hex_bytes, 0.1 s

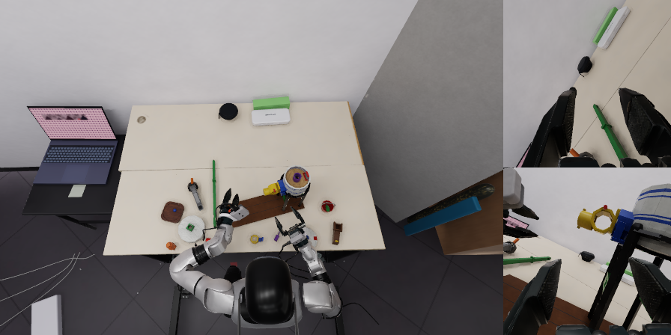R 115 959 264, -53 -34 77, 83 -36 42, 69. L -87 960 349, 19 10 98, 54 82 -18, 42. Camera 1116, -1 90 44, 100 1 0

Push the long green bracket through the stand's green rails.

80080080080080080025B76D7DD82080277B7497F2
